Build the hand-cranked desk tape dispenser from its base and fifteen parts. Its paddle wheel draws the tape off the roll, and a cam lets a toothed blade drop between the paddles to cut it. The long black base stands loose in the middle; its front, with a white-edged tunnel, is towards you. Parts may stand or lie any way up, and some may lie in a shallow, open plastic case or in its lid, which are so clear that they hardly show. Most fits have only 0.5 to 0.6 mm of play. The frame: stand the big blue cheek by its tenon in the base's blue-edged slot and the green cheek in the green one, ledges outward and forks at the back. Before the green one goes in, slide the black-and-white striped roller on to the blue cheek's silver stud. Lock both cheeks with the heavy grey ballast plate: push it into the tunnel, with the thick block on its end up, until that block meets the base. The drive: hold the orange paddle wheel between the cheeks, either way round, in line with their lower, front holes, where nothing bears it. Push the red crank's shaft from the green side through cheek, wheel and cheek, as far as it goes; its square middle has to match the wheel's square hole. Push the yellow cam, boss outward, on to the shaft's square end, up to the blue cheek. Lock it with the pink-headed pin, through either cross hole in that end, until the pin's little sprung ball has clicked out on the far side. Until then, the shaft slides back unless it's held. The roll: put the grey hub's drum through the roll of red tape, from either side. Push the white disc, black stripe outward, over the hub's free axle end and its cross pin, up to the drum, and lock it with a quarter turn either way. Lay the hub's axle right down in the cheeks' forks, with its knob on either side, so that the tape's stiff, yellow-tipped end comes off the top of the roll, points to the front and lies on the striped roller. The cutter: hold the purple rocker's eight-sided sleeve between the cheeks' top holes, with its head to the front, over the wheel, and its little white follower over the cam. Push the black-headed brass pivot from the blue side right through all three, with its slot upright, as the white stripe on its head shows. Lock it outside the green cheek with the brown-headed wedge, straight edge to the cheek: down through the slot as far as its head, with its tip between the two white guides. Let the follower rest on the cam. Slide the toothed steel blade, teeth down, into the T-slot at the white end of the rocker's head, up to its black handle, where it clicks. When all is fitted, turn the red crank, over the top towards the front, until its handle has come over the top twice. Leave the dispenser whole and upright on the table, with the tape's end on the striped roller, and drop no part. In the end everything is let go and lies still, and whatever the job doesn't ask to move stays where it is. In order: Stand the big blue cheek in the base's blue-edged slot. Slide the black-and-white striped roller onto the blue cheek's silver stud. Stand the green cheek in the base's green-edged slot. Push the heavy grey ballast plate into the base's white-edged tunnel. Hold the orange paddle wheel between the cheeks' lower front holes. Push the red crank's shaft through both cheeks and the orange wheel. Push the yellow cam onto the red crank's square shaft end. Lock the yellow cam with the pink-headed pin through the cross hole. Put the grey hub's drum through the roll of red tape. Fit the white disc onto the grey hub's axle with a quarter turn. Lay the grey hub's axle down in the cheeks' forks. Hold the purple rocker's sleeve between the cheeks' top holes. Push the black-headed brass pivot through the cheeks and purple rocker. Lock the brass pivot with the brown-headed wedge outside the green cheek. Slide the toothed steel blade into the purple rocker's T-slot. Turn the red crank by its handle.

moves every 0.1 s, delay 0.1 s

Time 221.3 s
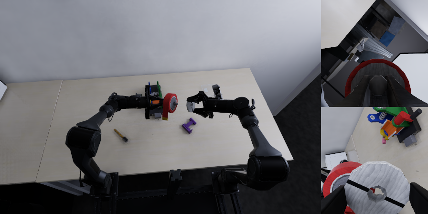C557 R529676375418542537534590474071 L501682382596521518502428569019

R467489490495500513490
R473499499497500506490
R485501504499501503490
R494502506
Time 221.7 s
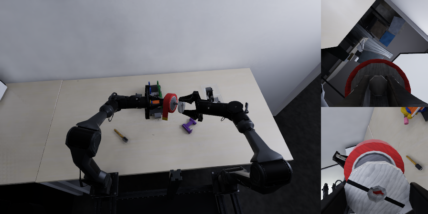C557 R519674372413536534526592470071 L501682382596521518502428569019

R499501505
R501500504
R501499504
R501499504
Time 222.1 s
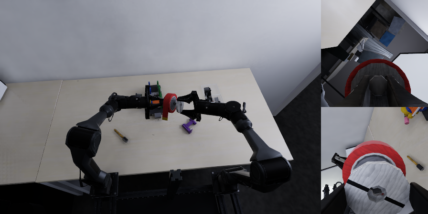C557 R519674373413536534525592469071 L501682382596521518502428569019

R501500503
R501500502
hold
hold
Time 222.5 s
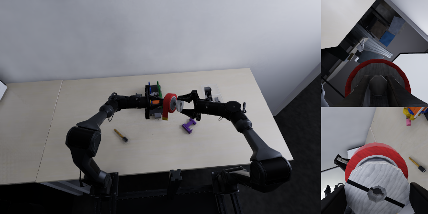C557 R519674373413535535525592470071 L501682382596521518502428569019

hold
R498502500500501500490
R497502500
R496502501
R495501500501501499490
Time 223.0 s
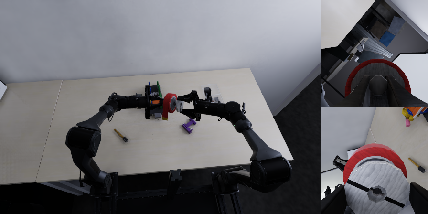C557 R519675374414535537524592469071 L501682382596521518502428569019

R495500500
R495500500
R496500500
R496500501
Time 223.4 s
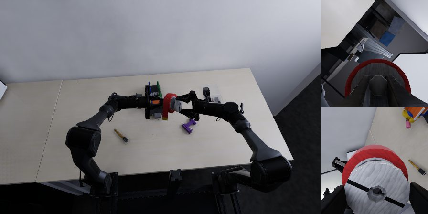C557 R517675374414535537525592470071 L501682382596521519502428569019

R497500501
R497500501
R498500501
R498500500
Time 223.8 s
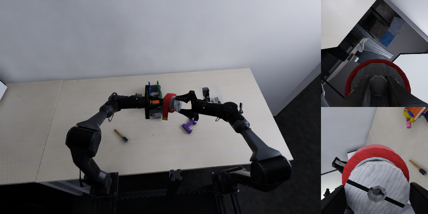C557 R517675374414535538524592470071 L501682382596521519502428569019

hold
hold
hold
R495501501
R493502502501499500490
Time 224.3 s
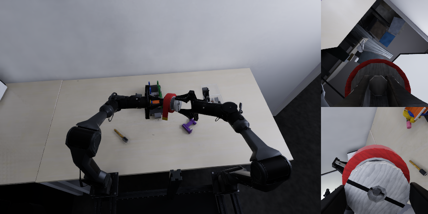C557 R516675375414535538525592470071 L501682382596521519502428569019

R494502502
R495501502
R496501502
R496501501
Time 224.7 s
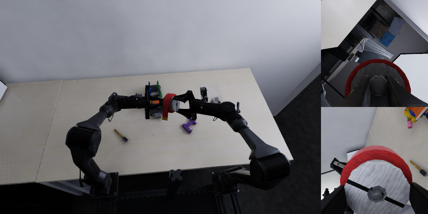C557 R514676375414535537525592470071 L501682382596521519502428569019

R496500502
R496500502
R496501502
R496501502
